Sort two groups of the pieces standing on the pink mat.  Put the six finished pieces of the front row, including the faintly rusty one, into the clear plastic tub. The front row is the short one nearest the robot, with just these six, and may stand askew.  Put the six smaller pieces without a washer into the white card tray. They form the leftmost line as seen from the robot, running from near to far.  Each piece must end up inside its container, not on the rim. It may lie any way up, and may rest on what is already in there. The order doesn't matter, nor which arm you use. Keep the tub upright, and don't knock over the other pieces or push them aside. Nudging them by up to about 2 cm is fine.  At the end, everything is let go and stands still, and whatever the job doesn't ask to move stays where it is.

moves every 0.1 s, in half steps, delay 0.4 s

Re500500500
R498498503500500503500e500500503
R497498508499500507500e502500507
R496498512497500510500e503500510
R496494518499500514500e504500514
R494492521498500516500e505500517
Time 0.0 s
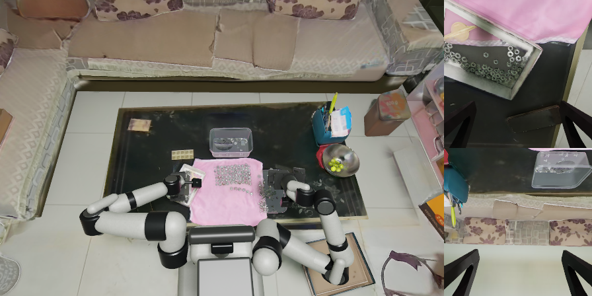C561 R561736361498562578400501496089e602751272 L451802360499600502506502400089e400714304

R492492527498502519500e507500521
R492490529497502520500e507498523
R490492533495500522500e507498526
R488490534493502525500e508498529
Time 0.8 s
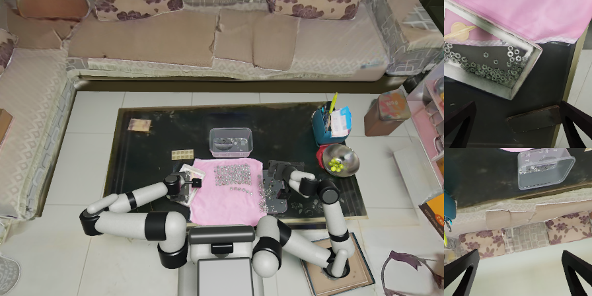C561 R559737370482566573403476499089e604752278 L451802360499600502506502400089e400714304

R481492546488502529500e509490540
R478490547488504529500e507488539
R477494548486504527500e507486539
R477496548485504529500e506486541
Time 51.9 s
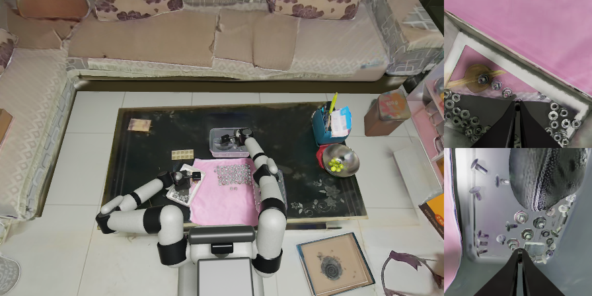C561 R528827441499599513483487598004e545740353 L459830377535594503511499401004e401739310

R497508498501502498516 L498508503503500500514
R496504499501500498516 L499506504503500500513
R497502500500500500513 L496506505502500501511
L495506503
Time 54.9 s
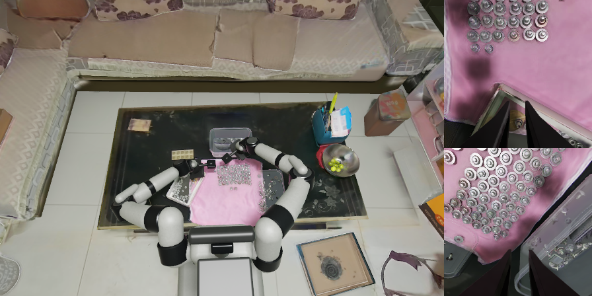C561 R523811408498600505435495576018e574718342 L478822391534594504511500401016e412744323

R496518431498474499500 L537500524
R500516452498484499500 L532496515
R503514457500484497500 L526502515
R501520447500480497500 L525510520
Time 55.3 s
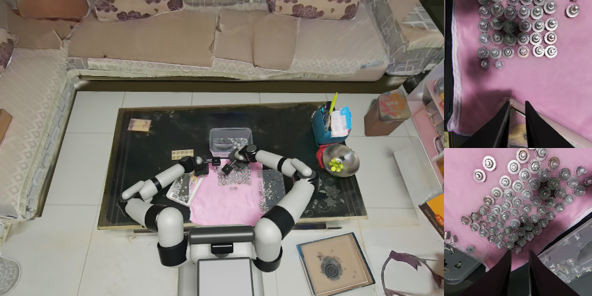C561 R522813397498600504425496566018e577717339 L484822395534594504511500401016e417747328

R497524436498476499500 L528514519
R499518453498484499500 L529506512
R501522476500486497500 L516512505
R503530487501486498500 L504520501
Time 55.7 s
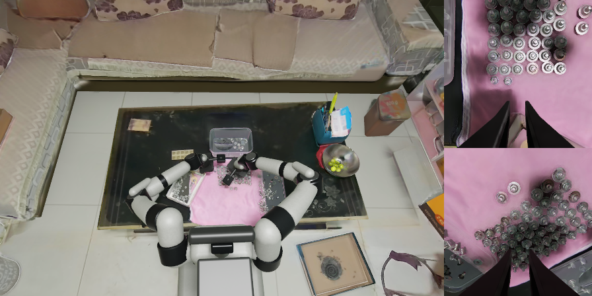C561 R521817386499600502417498556018e579716337 L490823400534594504511501401016e422749332

R501536483498486499500 L501522498
R498532483497490500500 L502518497
R495522491500490500500 L502514497
R498518493500492500500 L501512498
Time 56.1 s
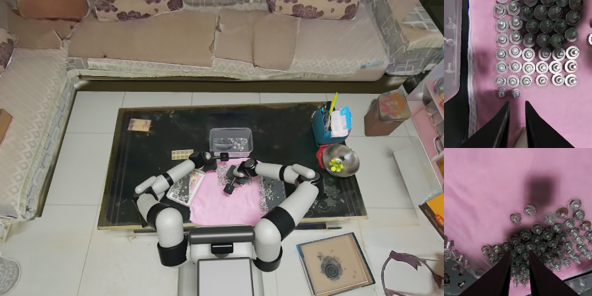C561 R521822380500600502412499547018e580716337 L493825402534594505511501401016e426751334

R499516492500492500500 L502510501
R498516493500494500500 L500508500
R498514493498494499500 L502506501
R498514493498494499500 L502508501
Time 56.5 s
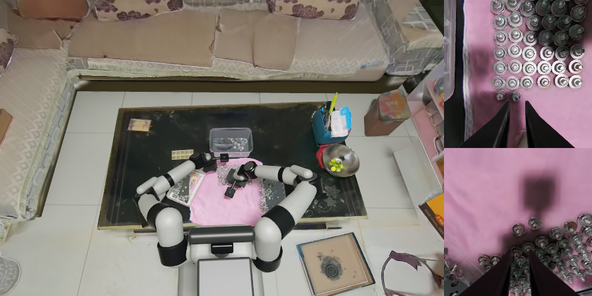C561 R521826378500600501409500542018e579719338 L493828402534594504511500401016e427752334

R499514494500494500500 L500508500
R501512493 L501504498
R499508494
R500504497
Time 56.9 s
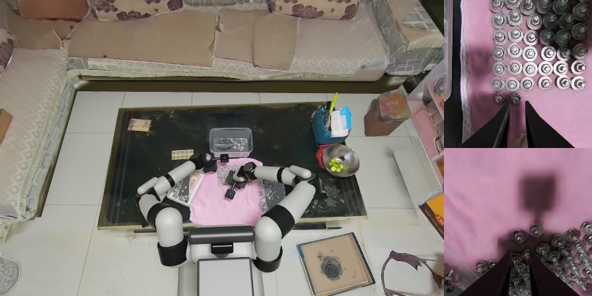C561 R521828377500600500408500540018e578720338 L493829402534594504511500401016e427753334

hold
hold
hold
hold
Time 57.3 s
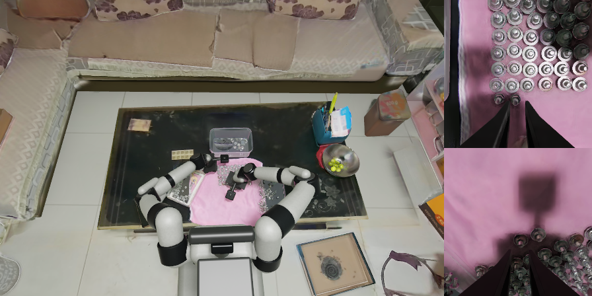C561 R521830376500600500408500539018e578721338 L494830402534594504511500401016e428753334

hold
R501518498 L499518504
R501536498 L498536506
R501530496498498499481 L497532500500498500484
R498512496498498499481 L500514497500500500484
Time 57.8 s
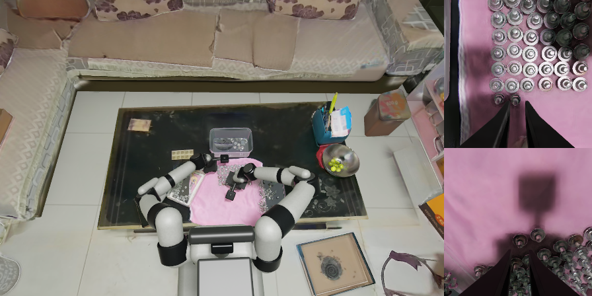C561 R521830376500600500408500539018e578722339 L493830402534594504511500401016e428754334

R497498500500500500493 L500500500500500500494
R500498503
R500498503
R502496504
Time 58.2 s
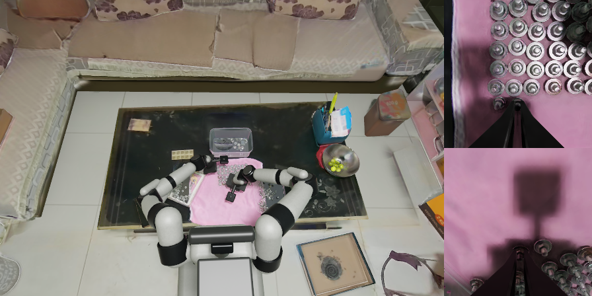C561 R521835376500600499407500538004e577724339 L493834403534594505512501401005e429756334

R502468501 L498472496
R503438500 L494442495
R504424501 L495426496
R510430503 L493428499
R508460499 L495460496
R504482501 L498486496
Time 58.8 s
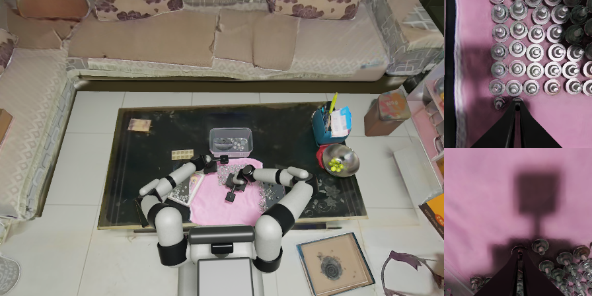C561 R520830375500600499407500537004e578721338 L493830402535594504512500401004e428754334

R503496500 L499498494
R502498497 L502500494
R502498497 L502500494
R502498497 L502500494
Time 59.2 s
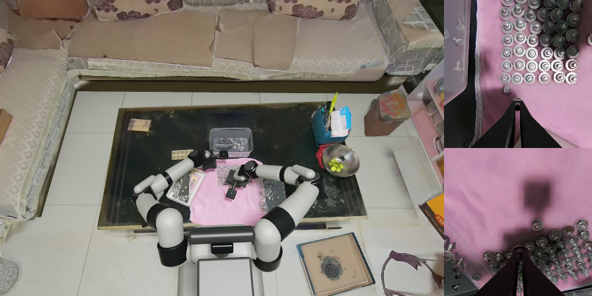C561 R522821376501600500407501537004e580715336 L492821403534594506511502401004e425749334

L501498496
L502500497
L501500498
hold
hold
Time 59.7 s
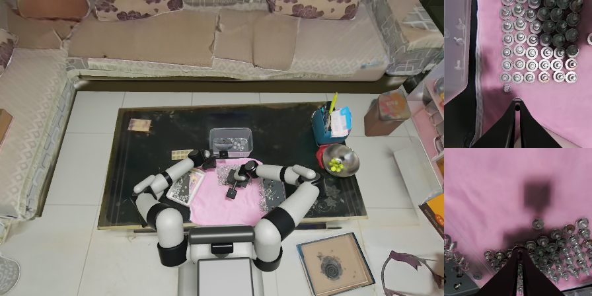C561 R522821375501600500407501538004e580715336 L492821403534594505511501401004e425749334

R499490527502510501496 L484494488
R501480557503518502496 L470486474
R502478568504520501496 L460488473
R502482562503522500496 L457496477
R496482560502524501496 L459498475
R498478570504526501496 L461500472
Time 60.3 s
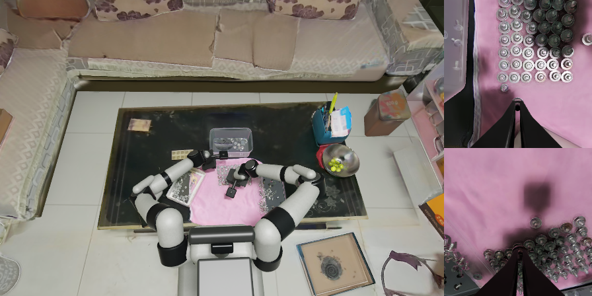C561 R522819380499600500410499543004e580715336 L491819400535593504510501401004e422748332

R498478570504526501496 L458504472
R498482567503524502496 L461504472
R496482566503524502496 L461504472
R497484569502526501496 L461504472
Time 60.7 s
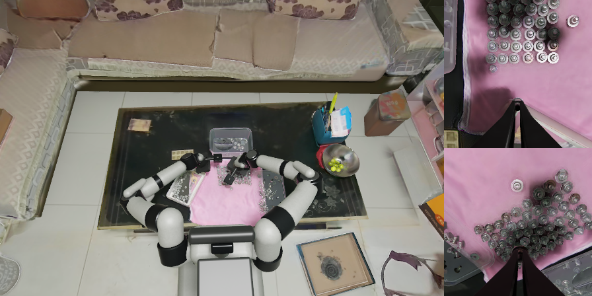C561 R522814393499600503418498557004e578716338 L483817395534594504512500401004e415745327

R495486570502526501496 L460504471
R494488569503524502496 L461504469
R494494566502524501496 L460504471
R494500569502526501496 L461502472
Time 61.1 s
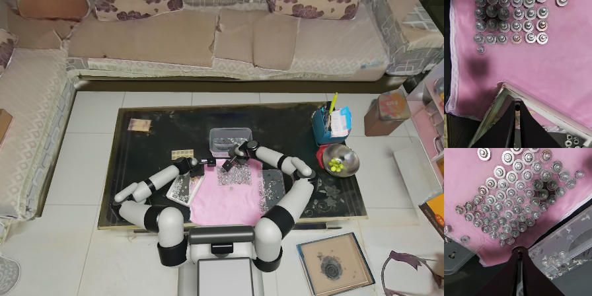C561 R523809407498600505429495571004e575718342 L476818389534594504511500401004e409741321

R491502569503524502496 L461502472
R492512568504524501496 L462508470
R494520569503524500496 L462512470
R493526563501524498496 L462514470
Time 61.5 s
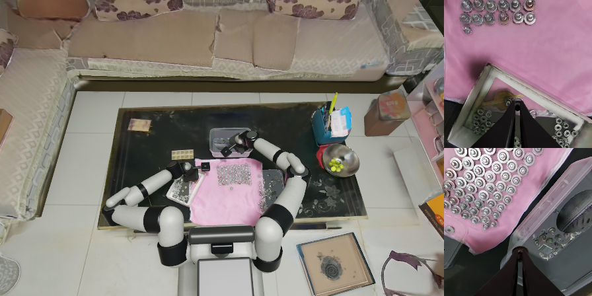C561 R523806422498600507444493582004e568721346 L469818383534594504511500401004e404738315

R488548544502522501496 L470524476
R483566525502520501496 L476534481
R485576516502520501496 L480540484
R488550509502512501496 L482528491
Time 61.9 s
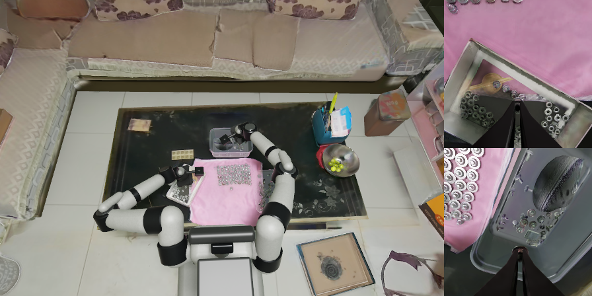C561 R525808437499599510460490591004e557727351 L461819377534594504511500401004e401734310

R484538500502508501496 L484524500
R489534501503510500496 L492522504
R494536501503512500496 L493526505
R498538496501510498496 L499522504
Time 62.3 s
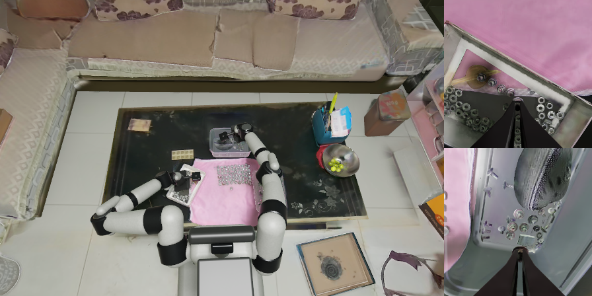C561 R524819441498599511474489596004e546734353 L459825373535594503511499401004e399734307

R497530498501508498496 L499518504
R496522499501506498496 L498514503
R493518499 L496512505
R496516499501504498496 L498512506
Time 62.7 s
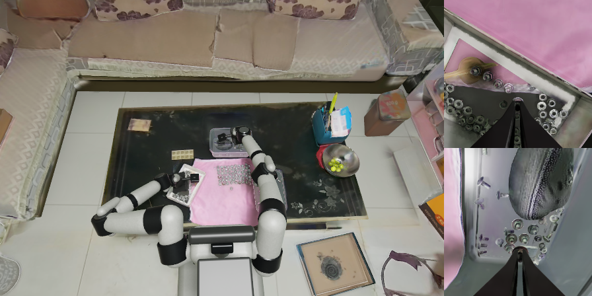C561 R523824441499599512479488597004e542737354 L458828373535594503512499401004e400736307

R497516498 L498512503
R496516499501504498496 L498510503
R494514501 L496510505
R493510499 L496510505
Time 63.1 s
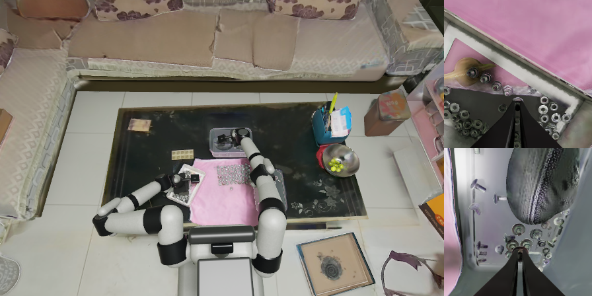C561 R523828441499599512483488598004e541740354 L457830373535594503512499401004e400737308

R491506498501500498516 L499506504502500501514
R494500501503500500516 L499504504503500500513
R493498502503502500513 L496504505503500500511
R498498503 L495504503
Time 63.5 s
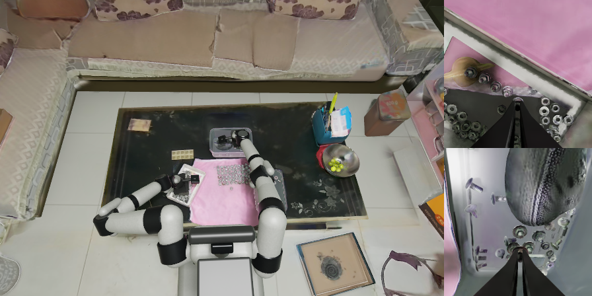C561 R523830441500599513485487598004e541742353 L457831373535594503512499401004e400738308

R503498505 L493504505
L498502503
hold
R496502499
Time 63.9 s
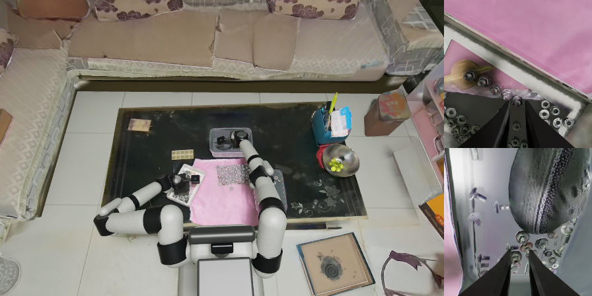C561 R522831440499599513485487598018e541742353 L458832373535594504511500401016e400738308

hold
hold
hold
hold
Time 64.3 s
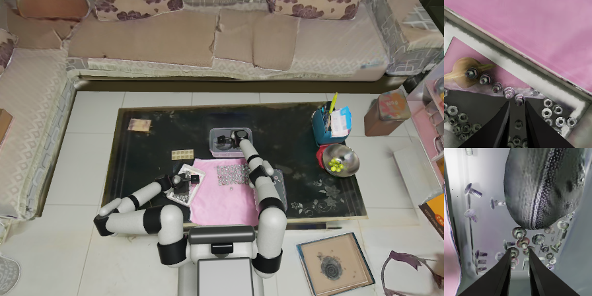C561 R522830441500599514486486598018e541742353 L458832374535594504512500401016e400738308

R501470498498490499500 L500486503502500501506
R501440498497480498500 L500472503502500501506
R508422509498480499500 L503466502
R514416501501482498500 L508462509503500500500
R507430475498476499500 L511464511
R506430467497476498500 L512462514
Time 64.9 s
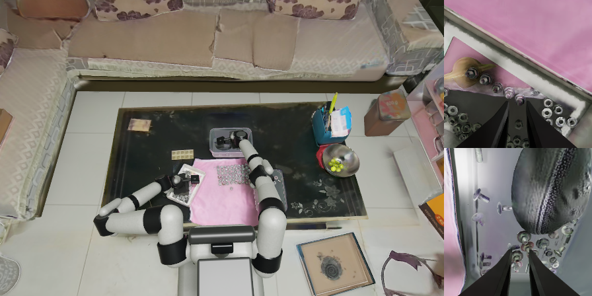C561 R521828439500599511478489597018e543739353 L457831373535594505511501401021e400738308

R516450457497480498500 L517468521503500500500
R511470440497478498500 L525474527
R504488427496478499500 L531476532
R510496452498488499500 L521482522
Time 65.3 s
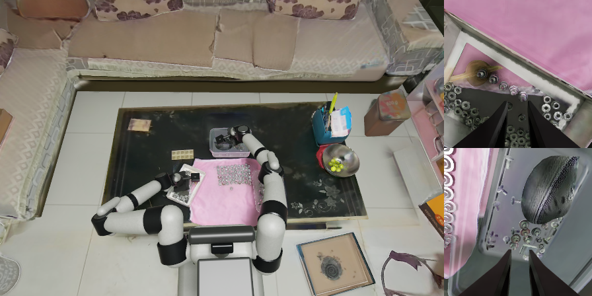C561 R519813436498599511463489592018e551729352 L458825375534594506512502401021e400735308

R511494457498488499500 L515490527
R502498443498482499500 L521496532502500501500
R495502425497476498500 L532494540
R501502450497486500500 L529492525
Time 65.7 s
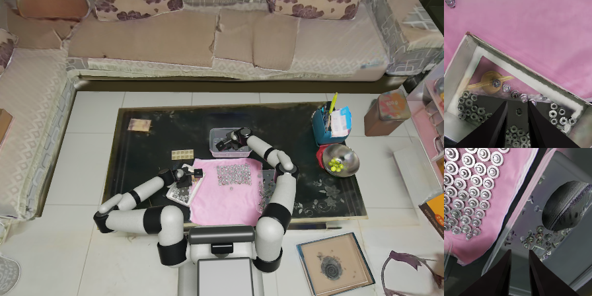C561 R519810424498600508449493586018e563723348 L463821380535593508511504401021e401736311

R504504452497486500500 L525492527
R500508442497480500500 L530494534502500501500
R494514424497474498500 L541492542
R500510452497484498500 L535492527
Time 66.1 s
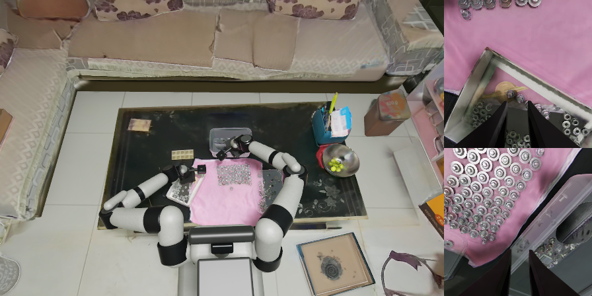C561 R518811412499600507439494579018e569719345 L467822386535593509511505401021e404740315

R504510452497484498500 L533492529
R502512446498480499500 L537494534501500498500
R496518428497474498500 L551492542
R500516449497484498500 L542490528
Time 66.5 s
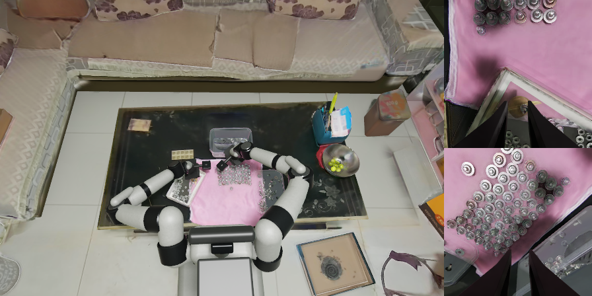C561 R517814401498600504429496571018e572717342 L473821392534593510511507401021e409743320

R500516452498484499500 L542494528502500501500
R499518446498480499500 L548498536
R496522433496478499500 L559500539
R498518450496484499500 L551494525
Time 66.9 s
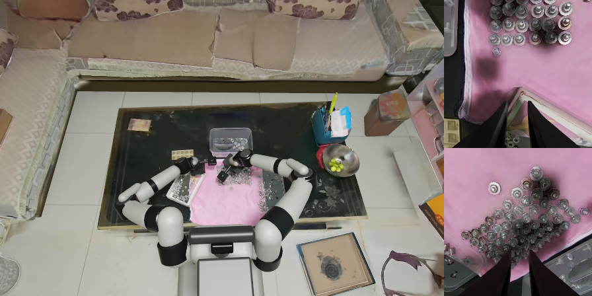C561 R516817390499600502421498561018e575716340 L481821398535593511511508401021e415747326

R502522471498486499500 L529510515501500498500
R504530482498486499500 L517522511
R502536478496488499500 L511526509
R498530483496490499500 L515522507
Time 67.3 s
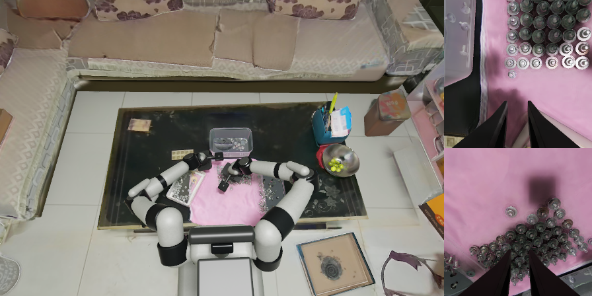C561 R515820381499600502414499551018e576716340 L489822404534593513511509401021e421750331

R496522486497490500500 L515514507
R497518488498492499500 L511510506
R500518487498494499500 L509508505
R500514490497494500500 L508506506
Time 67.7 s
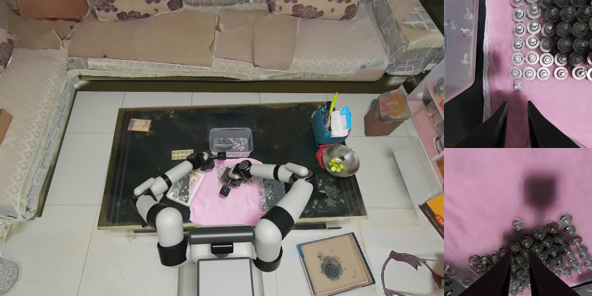C561 R515825379500600501411500545018e575718340 L491826406533593513512510401021e425752333

R499512492497494500500 L508506506503500500500
R499512492498494499500 L506506505
R497514490500494500500 L508506503
R500512490 L505504504
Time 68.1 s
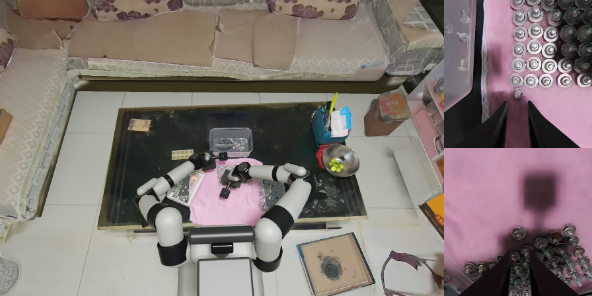C561 R515828377500600501409500541018e574720341 L492829407533593513512510401021e427754333

R502508491 L505500504
R499502494 L503498502
R499502494 L502498501
R501502496
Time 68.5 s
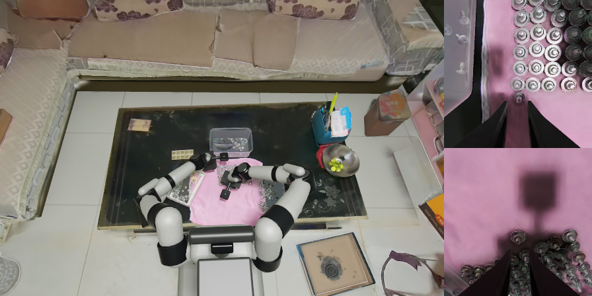C561 R515830377500600501408500539018e574721341 L493830408533593514512511401021e428755333

R501502496
R499502494 L502496501
R501502496 L502496501
hold
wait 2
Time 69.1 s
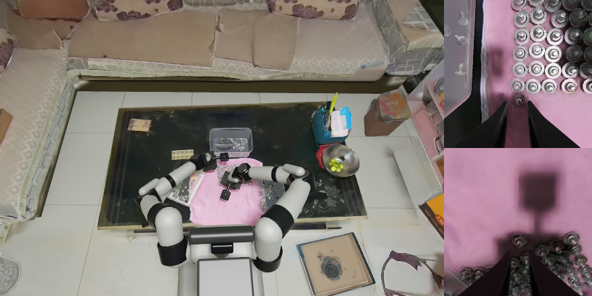C561 R515830377500600501408500539018e574721341 L493830408533593514512511401021e428755334

R500518500 L500518503
R498536499 L503536502
R498528496497500500481 L501532498500500500479
R495510496497500500481 L502514494498502499479
R498498503500500500493 L501502498500502500490
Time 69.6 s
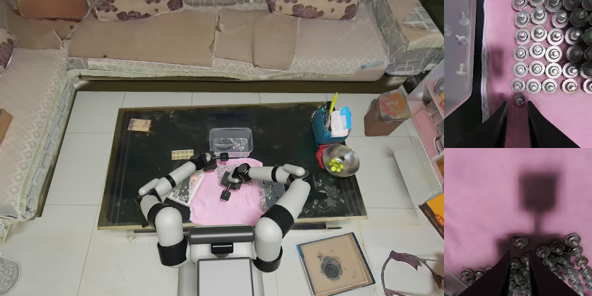C561 R515831376500600501408500538018e574722341 L493831408533593515512511401021e429755333

R499498504
R499498504
R499498504 L498502499
R500468503 L496472499
